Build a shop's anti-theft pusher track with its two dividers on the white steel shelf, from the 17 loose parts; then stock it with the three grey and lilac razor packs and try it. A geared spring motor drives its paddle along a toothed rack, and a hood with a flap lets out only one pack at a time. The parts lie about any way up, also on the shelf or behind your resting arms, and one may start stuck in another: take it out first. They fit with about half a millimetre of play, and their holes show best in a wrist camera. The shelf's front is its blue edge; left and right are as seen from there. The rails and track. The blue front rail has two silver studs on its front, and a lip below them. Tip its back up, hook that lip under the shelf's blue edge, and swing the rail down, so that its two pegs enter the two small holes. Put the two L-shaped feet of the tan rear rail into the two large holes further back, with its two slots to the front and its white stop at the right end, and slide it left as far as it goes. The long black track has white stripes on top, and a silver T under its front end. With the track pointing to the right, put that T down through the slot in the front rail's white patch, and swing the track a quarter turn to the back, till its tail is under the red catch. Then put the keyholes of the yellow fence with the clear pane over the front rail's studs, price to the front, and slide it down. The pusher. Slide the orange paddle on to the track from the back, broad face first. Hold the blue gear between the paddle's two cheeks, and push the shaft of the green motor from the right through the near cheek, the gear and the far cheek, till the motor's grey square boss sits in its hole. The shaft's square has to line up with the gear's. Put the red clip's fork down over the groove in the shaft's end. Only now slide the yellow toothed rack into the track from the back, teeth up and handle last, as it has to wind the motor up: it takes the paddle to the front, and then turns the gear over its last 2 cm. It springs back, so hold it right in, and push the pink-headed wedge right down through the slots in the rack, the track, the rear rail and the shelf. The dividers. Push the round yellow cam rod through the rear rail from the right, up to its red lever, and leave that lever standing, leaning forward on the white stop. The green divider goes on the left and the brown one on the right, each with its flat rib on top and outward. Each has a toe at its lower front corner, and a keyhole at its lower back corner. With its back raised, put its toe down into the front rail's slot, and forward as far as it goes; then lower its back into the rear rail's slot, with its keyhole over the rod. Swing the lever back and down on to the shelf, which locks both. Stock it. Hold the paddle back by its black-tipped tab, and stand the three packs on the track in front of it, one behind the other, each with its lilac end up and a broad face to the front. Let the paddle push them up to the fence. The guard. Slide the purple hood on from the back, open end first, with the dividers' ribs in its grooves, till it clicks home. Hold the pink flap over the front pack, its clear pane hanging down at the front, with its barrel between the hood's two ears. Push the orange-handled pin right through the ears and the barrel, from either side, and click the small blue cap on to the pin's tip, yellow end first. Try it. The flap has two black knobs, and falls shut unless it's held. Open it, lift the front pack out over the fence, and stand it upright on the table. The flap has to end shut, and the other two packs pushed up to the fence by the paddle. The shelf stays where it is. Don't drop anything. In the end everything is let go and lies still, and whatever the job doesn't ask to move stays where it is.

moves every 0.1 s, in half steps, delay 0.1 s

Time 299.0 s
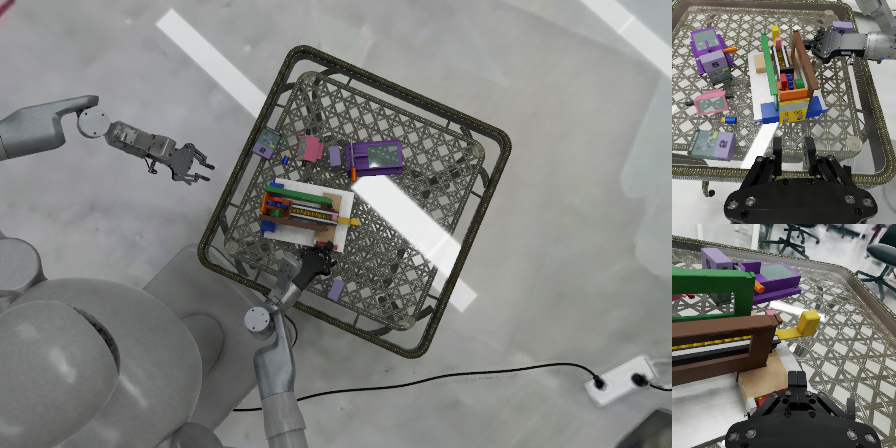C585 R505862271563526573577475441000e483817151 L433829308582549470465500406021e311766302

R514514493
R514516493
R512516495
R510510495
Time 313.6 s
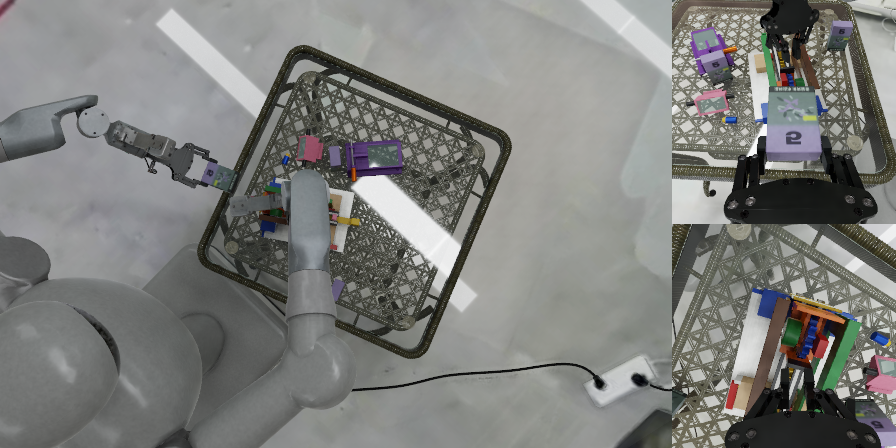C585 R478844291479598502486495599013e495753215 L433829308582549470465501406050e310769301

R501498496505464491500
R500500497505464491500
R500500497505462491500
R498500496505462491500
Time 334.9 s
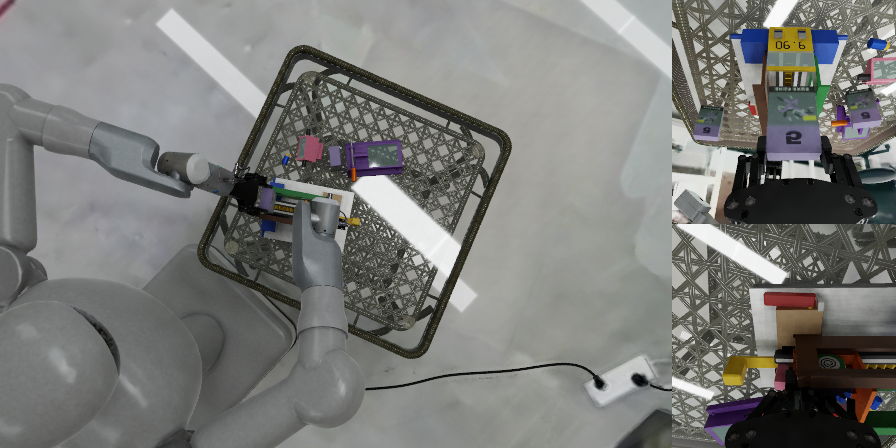C585 R502854284502600509402500520005e499750209 L465832294549587490519501598050e358763320

L500516497
L500514497e504488501
L500514497e506484500
L500512503
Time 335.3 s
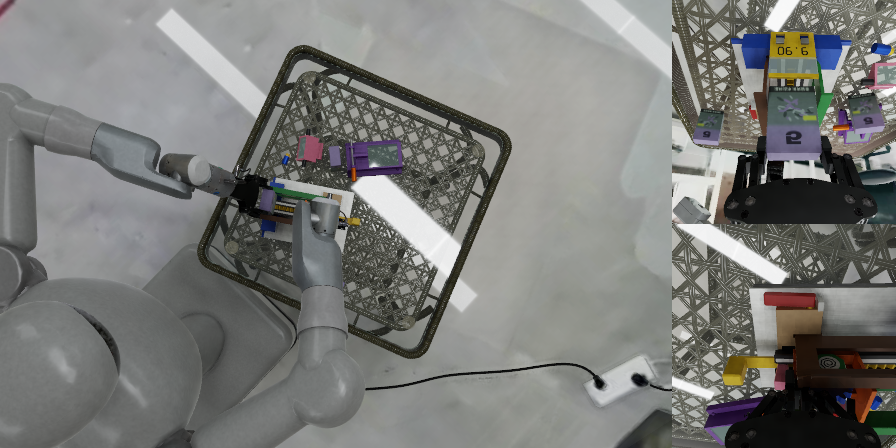C585 R502854284502600509402500520005e499750209 L465835294549587489519501598050e359762320

L500510500
L500512500
L501516498
L500514497
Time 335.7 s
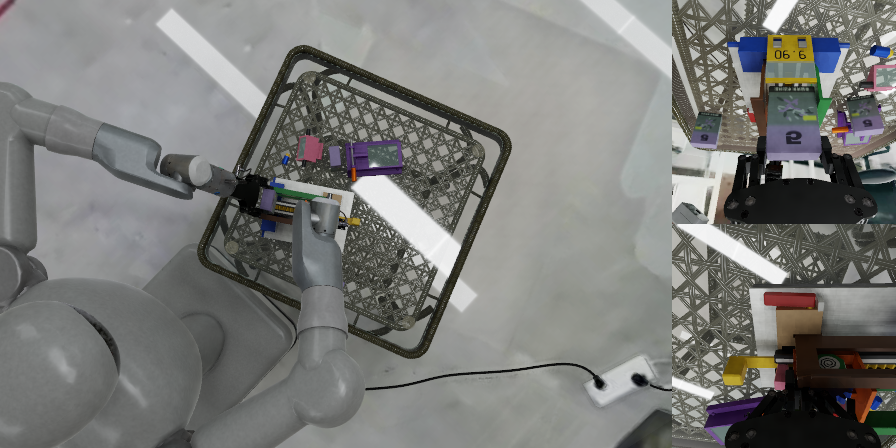C585 R502854284502600509402500520005e499750209 L465837294549587490519501598050e359762320

L500514497
L498516499
L498514499
L498514499
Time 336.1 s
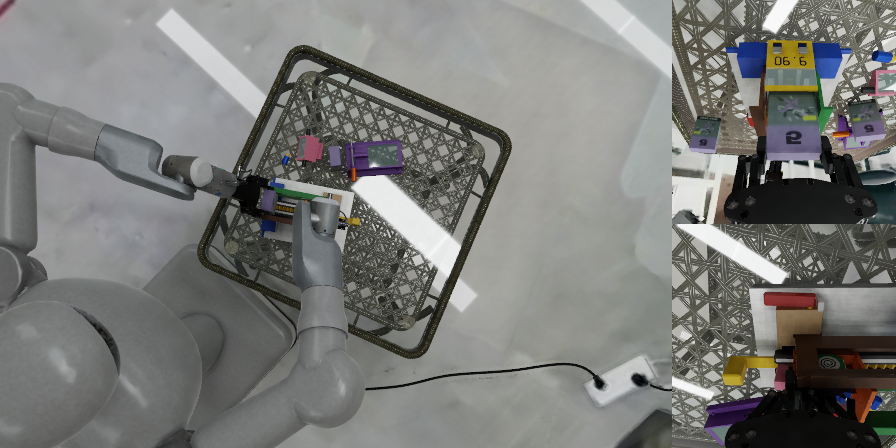C585 R502854284502600509402500520005e499750209 L465839294549587490519501598050e359763320

L501516498
L500516497
L500514497
L498516499
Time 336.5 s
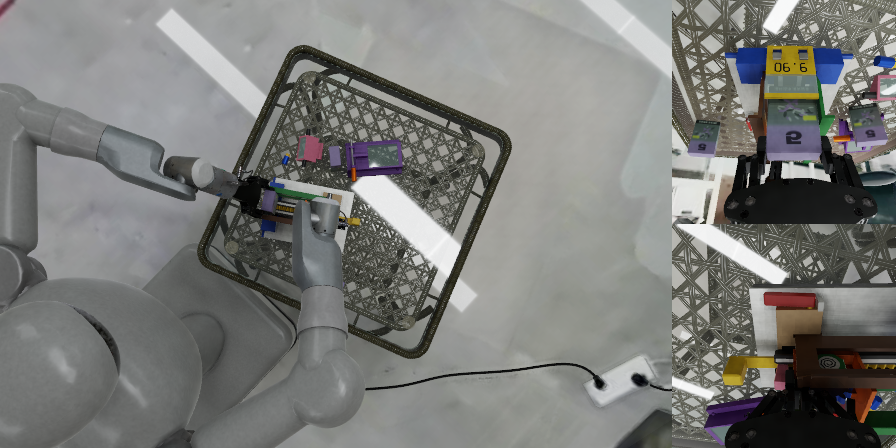C585 R502854284502600509402500520005e499750209 L465842294549587490519501598050e360764320

L500514497
L500508497
hold
hold
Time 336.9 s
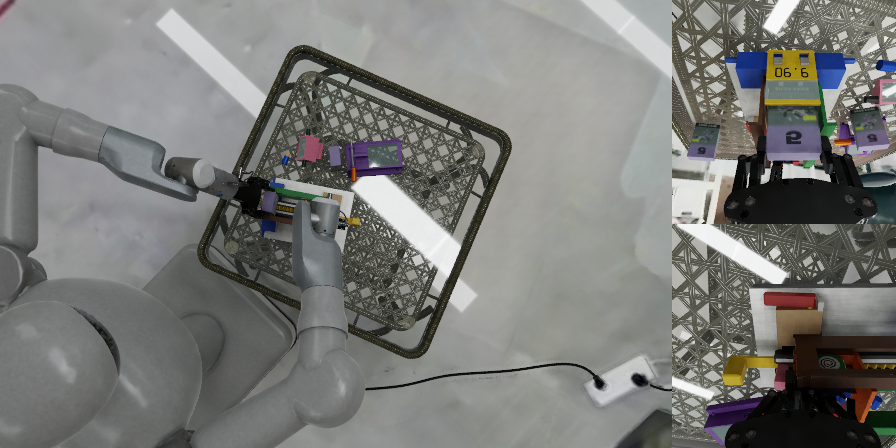C585 R502854284502600509402500520005e499750209 L465843294549587490519501598050e360764320

hold
L498502499500500500514
L498502499500500500509
L498502499500500500508
hold
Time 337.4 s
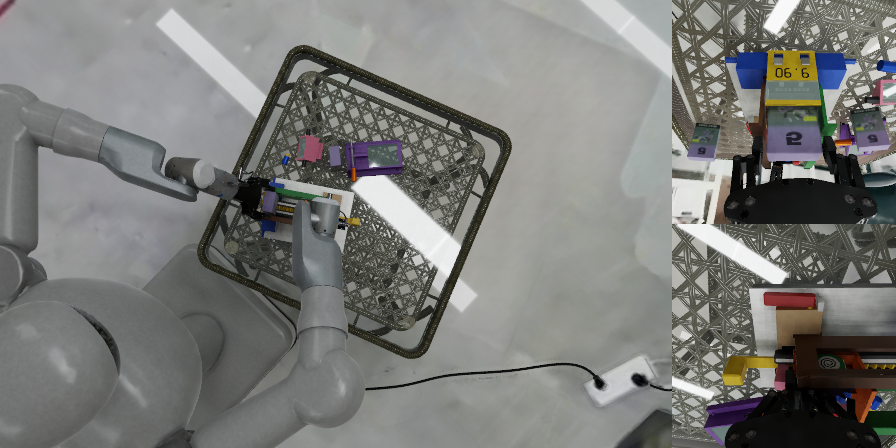C585 R502854284502600509402500520005e499750209 L465844294549587489519501598058e360764320

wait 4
L495490503
L489480504
L479456506
L472440508
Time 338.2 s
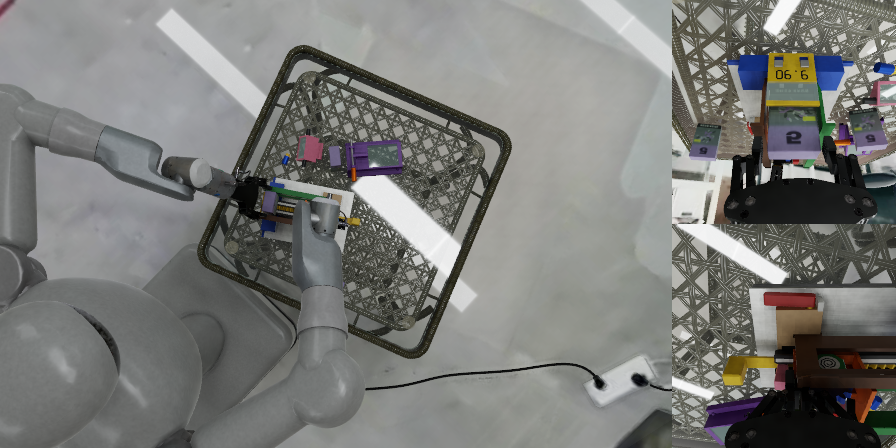C585 R502854284502600509402500520005e499750209 L462841294548587489519502598058e358763320

L502456483499502492505
L532482454498506487505
L537498442496510489500
L539508444496510489500
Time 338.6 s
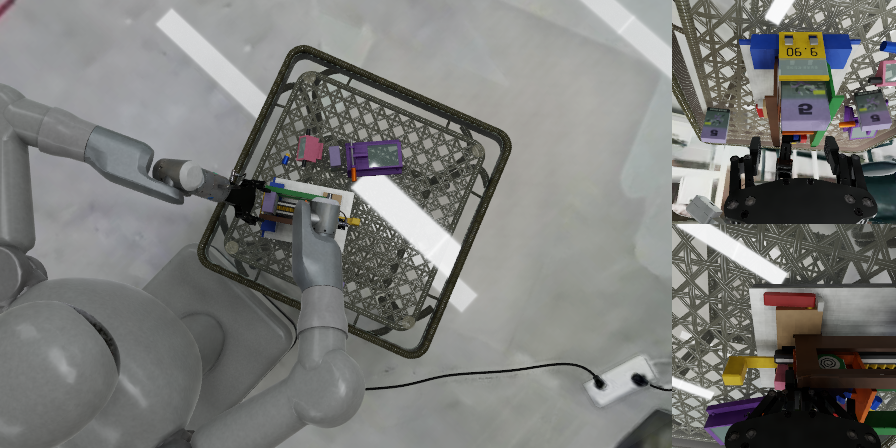C585 R502854284502600509402500520005e499750209 L464835289553584488522501598062e357762320

L543514442496508489500
L541518440495508490500
L543518442496508489500
L543520442496508489500
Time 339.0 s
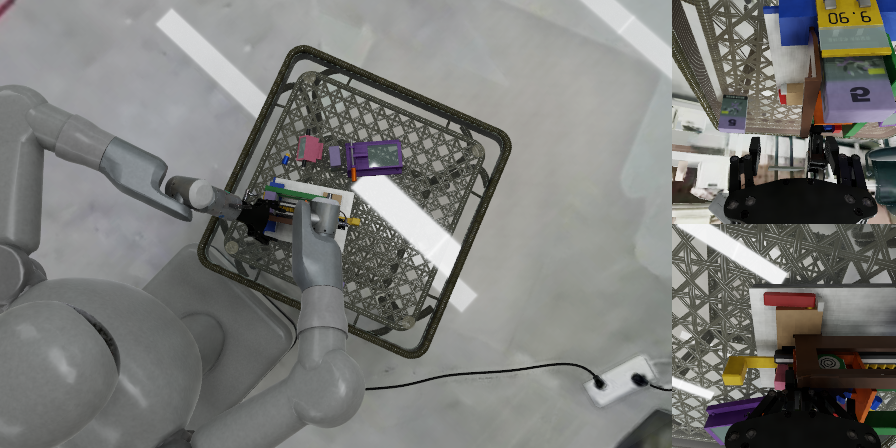C585 R502854284502600509402500520005e499750209 L474838277560578482528501596062e365767319

L540522442495508490500
L539524444495508490500
L540524442496508489500
L539524444496508489500
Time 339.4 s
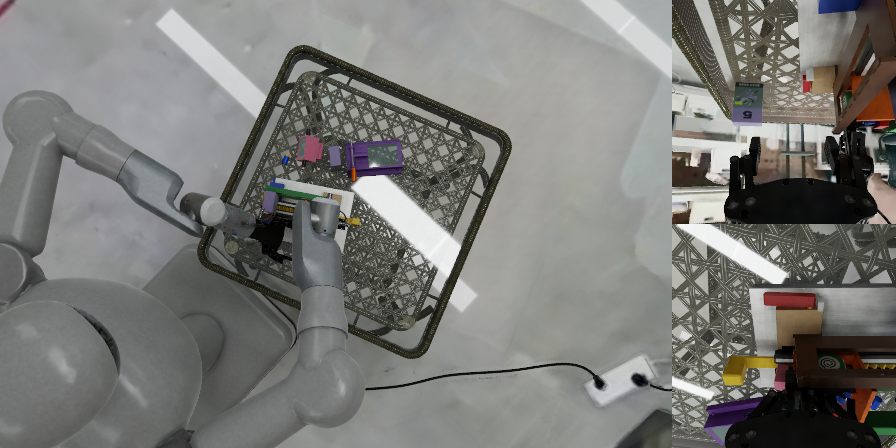C585 R502854284502600509402500520005e499750209 L482842267564573477532501595062e372772318

L540524442495508490500
L542526443495508490500
L537524445497508492500
L520516465497504495500
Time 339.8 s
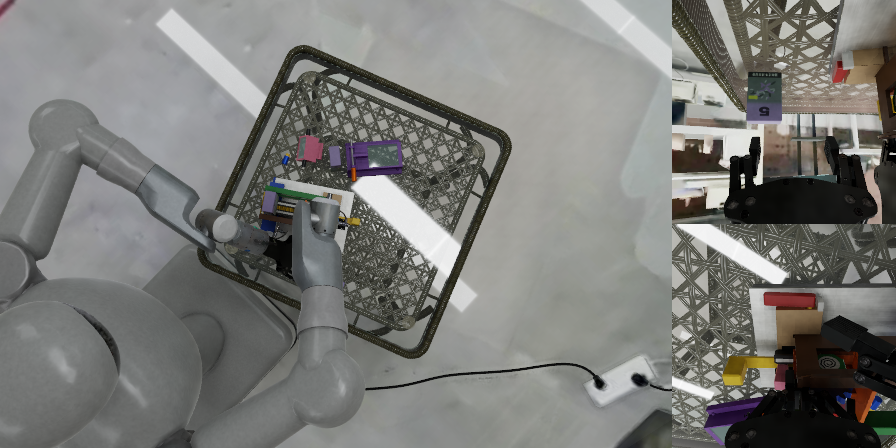C585 R502854284502600509402500520005e499750209 L491847255569567472538500593062e381778314

L518512470498504496500
L520512475498504496500
L519512472498504496500
L516510479498502496500
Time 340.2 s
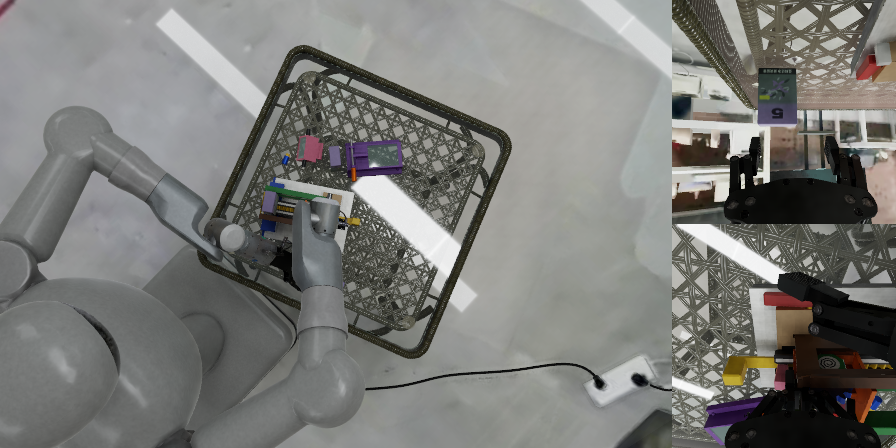C585 R502854284502600509402500520005e499750209 L494849250570564469540500592062e385781312

L513508482
L510506485498502499500
L509506487
L509506489500502497500
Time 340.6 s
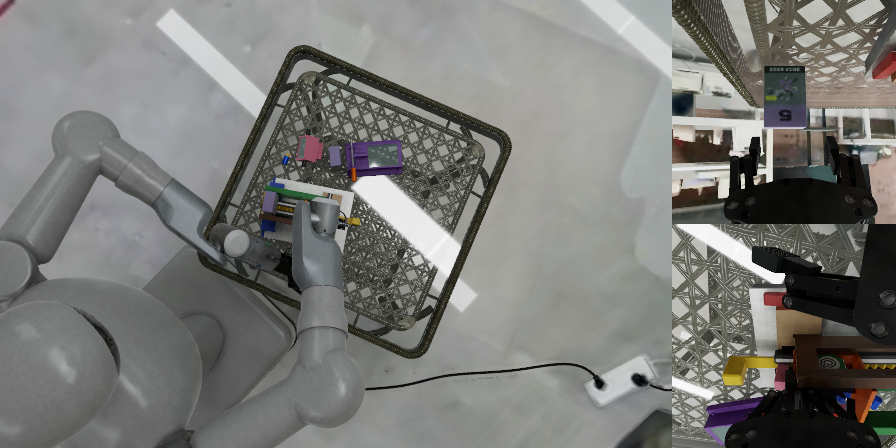C585 R502854284502600509402500520005e499750209 L497850247571563468541500591062e388783310

L509506487
L508506488498502499500
L505502491
hold
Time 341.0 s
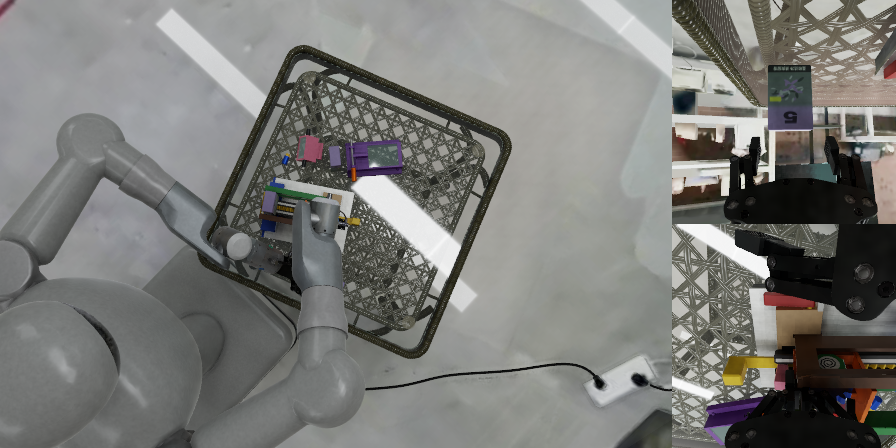C585 R502854284502600509402500520005e499750209 L498851245572561467542500591062e389784309

hold
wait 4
L512510495500500503500
L522516490503498505500
L519512490
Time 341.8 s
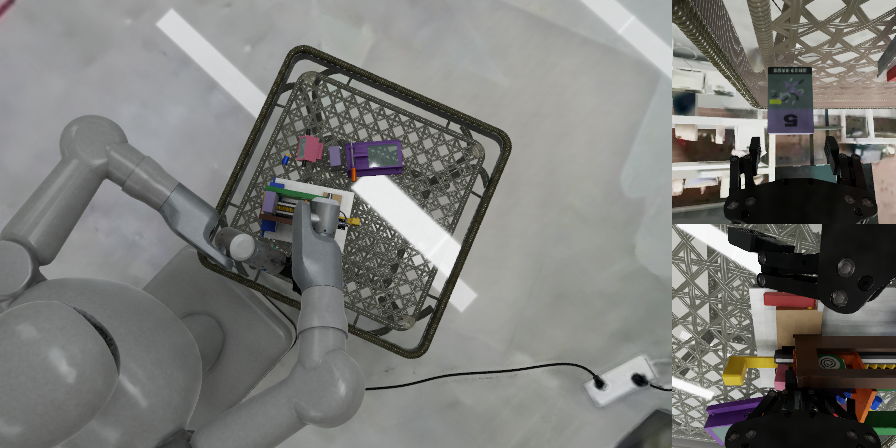C585 R502854284502600509402500520005e499750209 L500853244570563468542500591062e391784308

L516508490
L517510493
L512508492
L511508494
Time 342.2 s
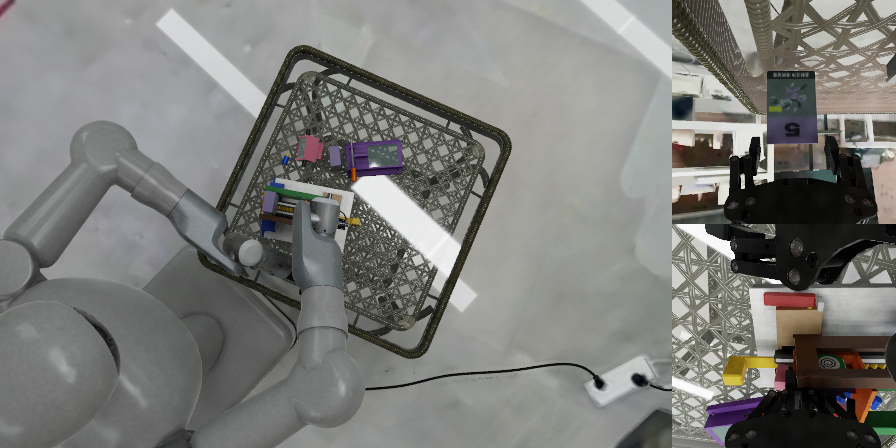C585 R502854284502600509402500520005e499750209 L503854243570564468541500591062e394786306

L510510495
L510510495
L507508495
L507506495
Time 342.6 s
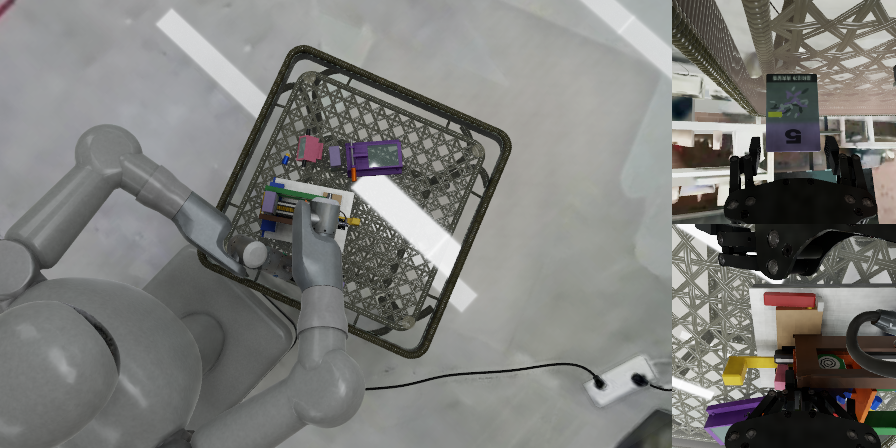C585 R502854284502600509402500520005e499750209 L505856242571563468541500591062e396787304

L507506495
L504504498500500503460
L501502498500500503460
L502498501500500500460
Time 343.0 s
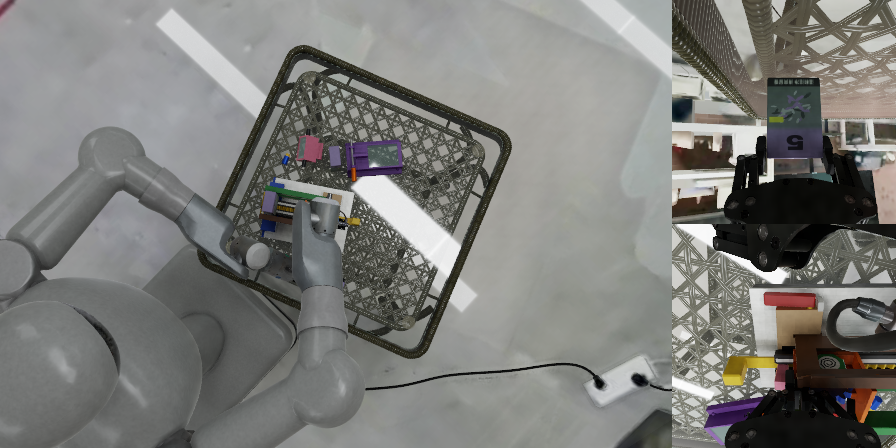C585 R502854284502600509402500520005e499750209 L506857241570564468541500591050e397787303

L502498501500500500460
L502498501500500500460
L502498501500500500460
hold
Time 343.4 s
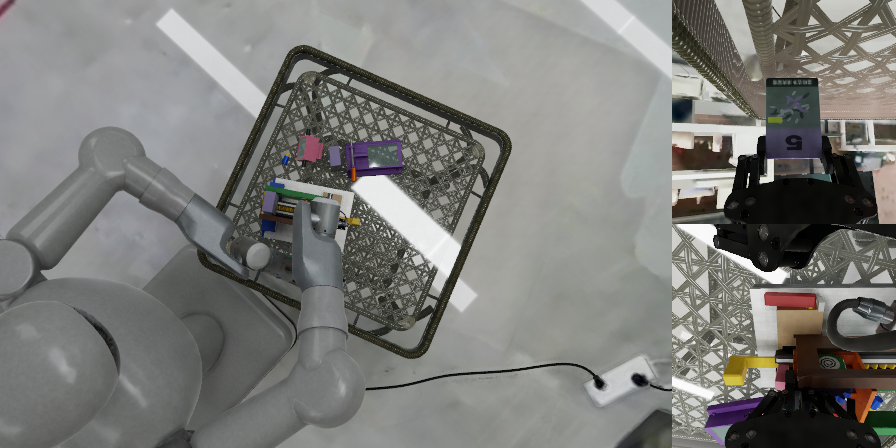C585 R502854284502600509402500520005e499750208 L506857241570564468541500591050e397787304

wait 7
L489488501
L475478502
L462474504
L455474506
L447470506
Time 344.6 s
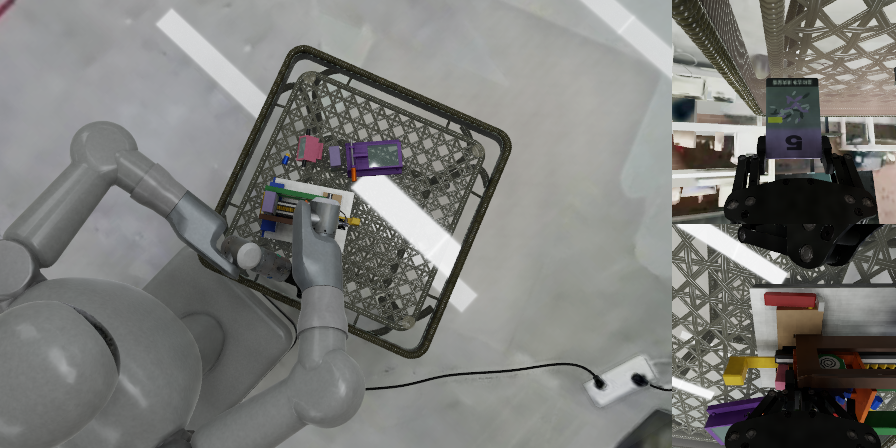C585 R502854284502600509402500520005e499750208 L498853241569565468541500591050e392785307

L441464507
L443450532500496497490
L443438556500494497490
L454434580500490497490
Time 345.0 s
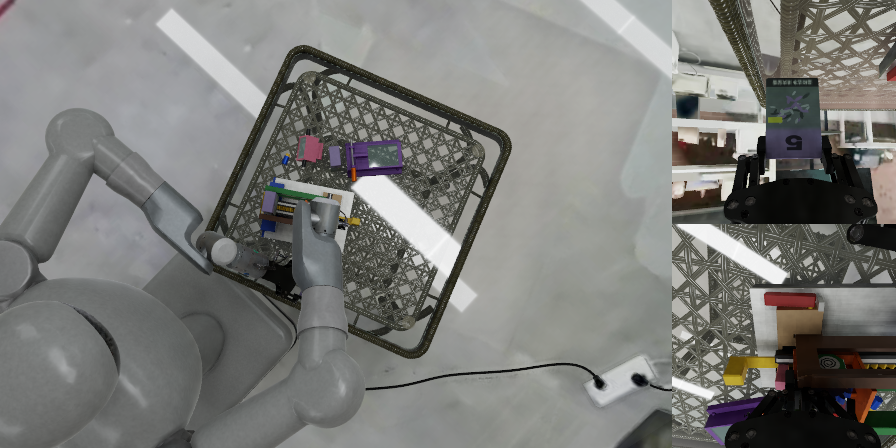C585 R502854284502600509402500520005e499750208 L486845247570564469540501592050e380780314

L465436586500488497490
L474438591501488496490
L475440592501488496490
L480448584501488498490
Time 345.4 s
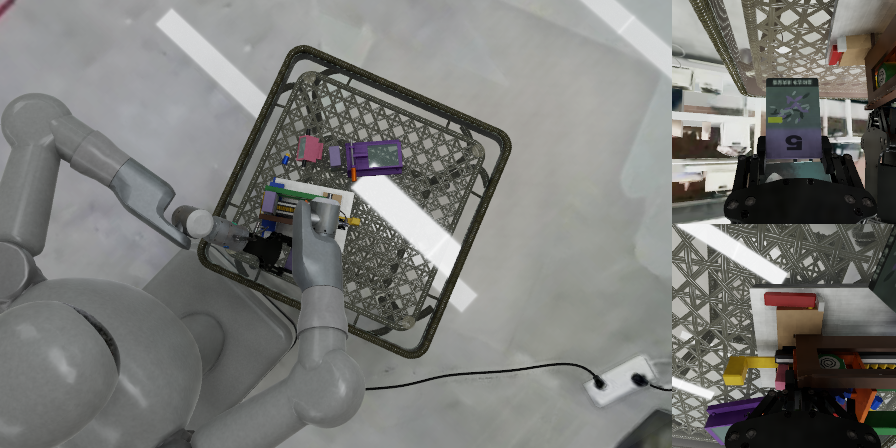C585 R502854284502600509402500520005e499750208 L480833264573563474532501595050e366773319

L484458573501488498490
L487462566500490497490
L486468568500492497490
L489472567501490498490
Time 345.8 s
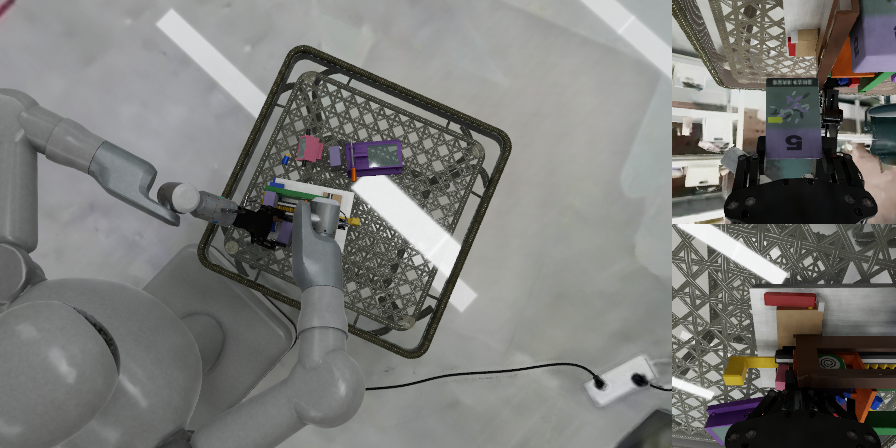C585 R502854284502600509402500520005e499750208 L477827275575563478527501596050e356769320

L492476564501490498490
L494480543501494498490
L495498536
L496508529500496497490
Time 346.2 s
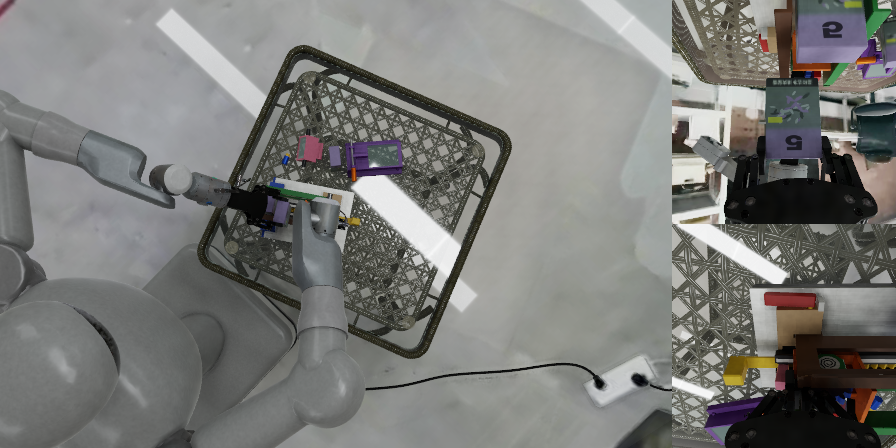C585 R502854284502600509402500520005e499750208 L475824286576563482522500597050e350767320

L495514527
L494516519
L496512517500496500490
L497510516
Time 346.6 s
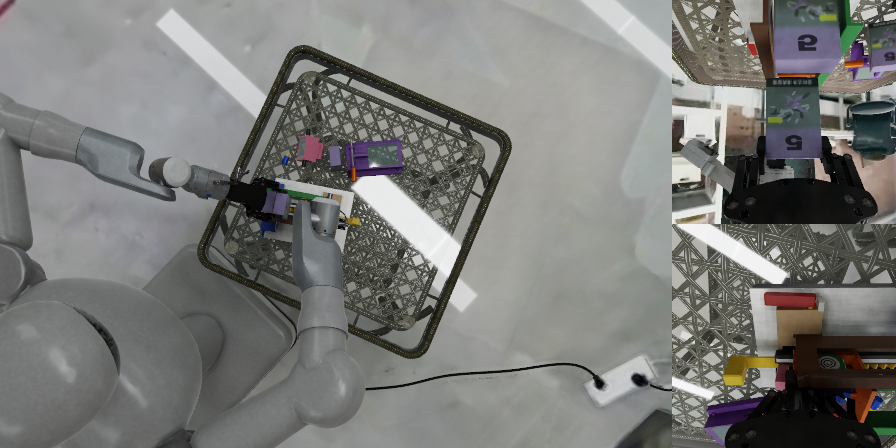C585 R502854284502600509402500520005e499750208 L474826290577562484520500598050e349767319

L498510511
L498512506
L497514503
L497512500
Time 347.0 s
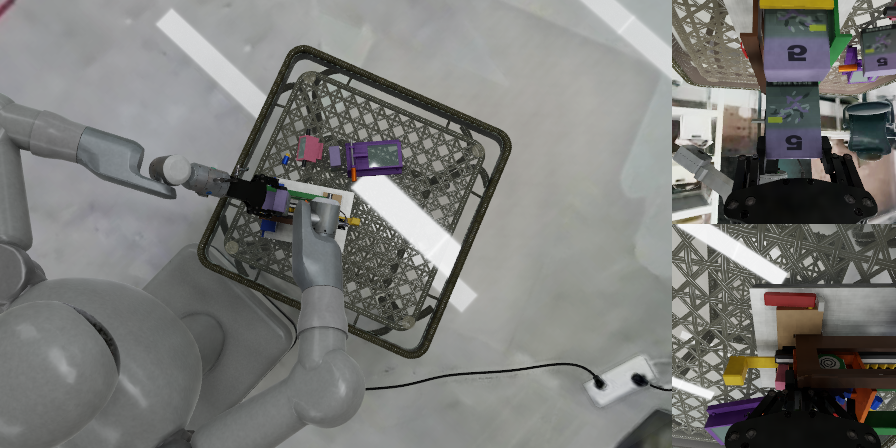C585 R502854284502600509402500520005e499750208 L474827292577562485519500598050e348768319

L499508502
hold
hold
hold
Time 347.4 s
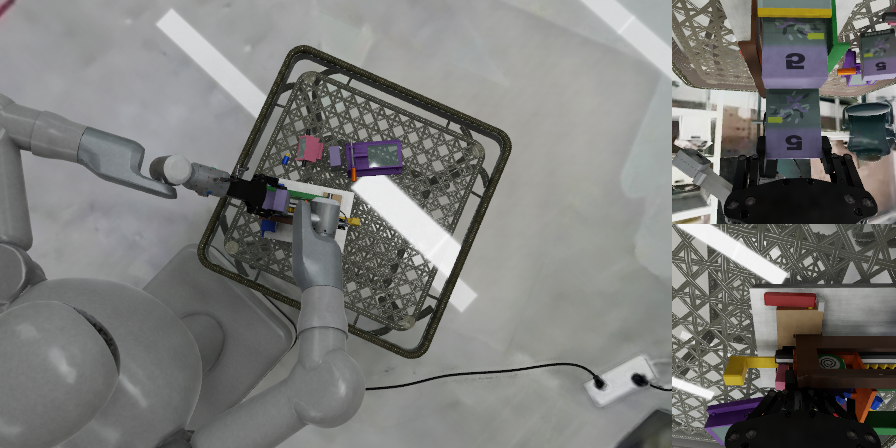C585 R502854284502600509402500520005e499750208 L474829292577562485519500598050e348768319

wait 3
L500502497500500503490
L500506497
L503508500
L502512501
L500512500
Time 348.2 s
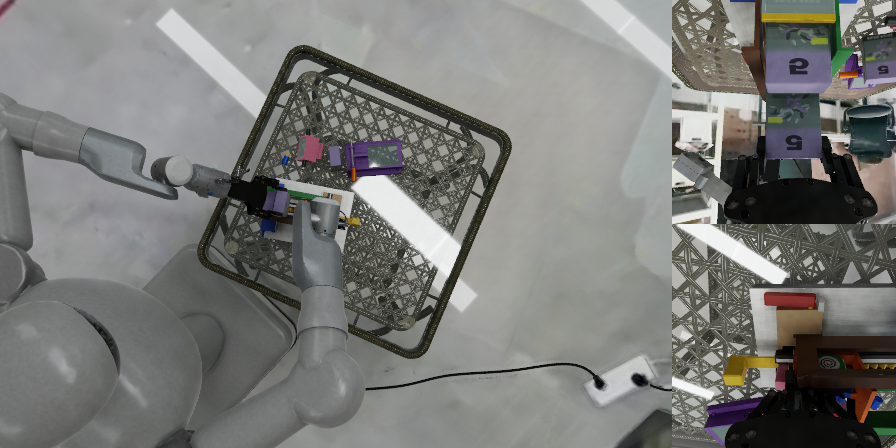C585 R502854284502600509402500520005e499750208 L474830292576563485519501598050e349768319

L499512502
L500514503
L500514503
L500512500
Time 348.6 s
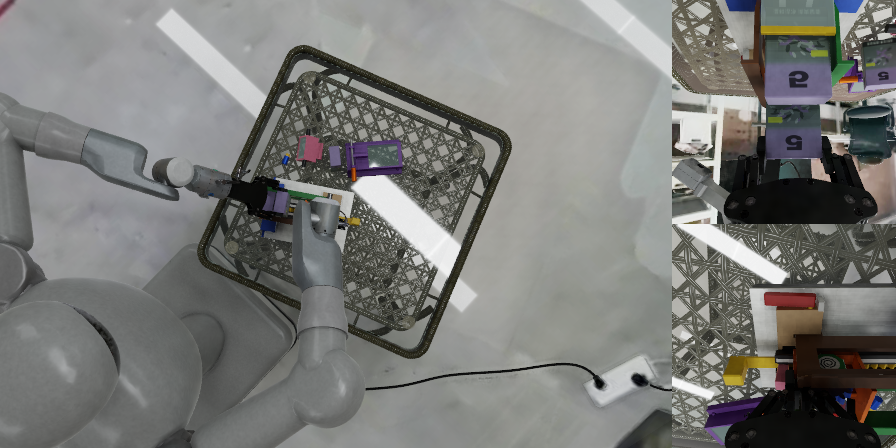C585 R502854284502600509402500520005e499750208 L474833292576563485519500598050e349769319

L500514500
L500512500
L500512500
L502514501
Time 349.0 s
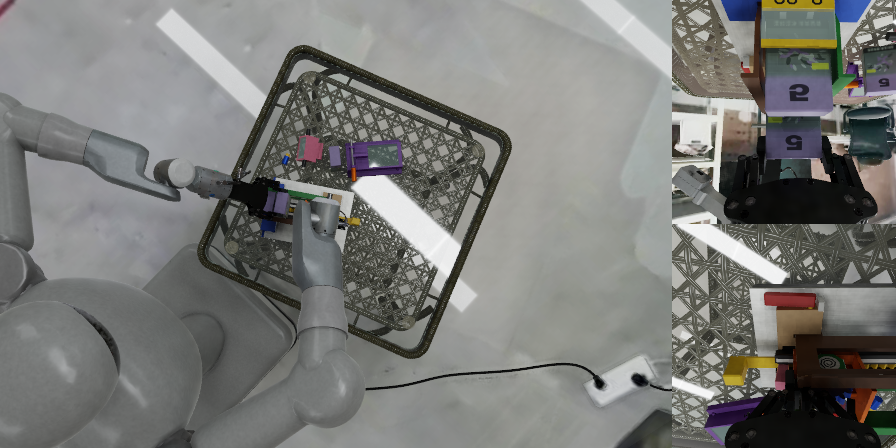C585 R502854284502600509402500520005e499750208 L474835292576563485519501598050e350770319

L499512502
L499512502
L500514500
L500514500
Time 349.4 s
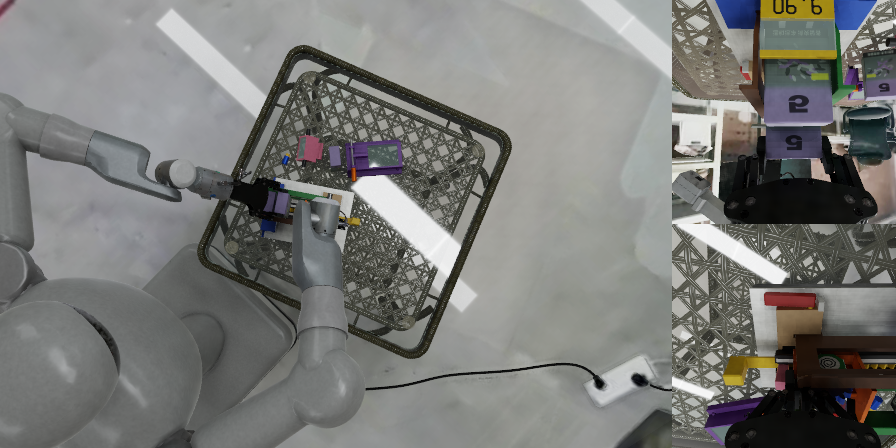C585 R502854284502600509402500520005e499750208 L474838292576563485519500598050e350771319

L500512500
L500512500
L500512500
L500514500
